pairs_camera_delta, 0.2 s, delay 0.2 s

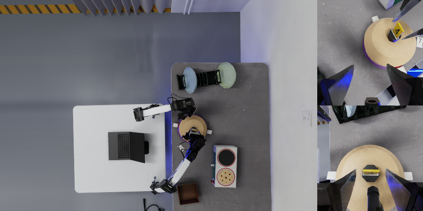R 257 185 1843, 12 -63 77, 98 18 -1, 56. L 214 48 1802, 45 30 84, -55 83 0, 64. Camera 2005, -1 0 -100

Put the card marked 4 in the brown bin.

R: position x=+2 y=-5 z=+5 rotation rx=+0.1 ry=+0.5 rz=+0.9 grip=-43 | L: position x=+0 y=+0 z=+0 rotation rx=+0.1 ry=+0.0 rz=+0.0 grip=+1
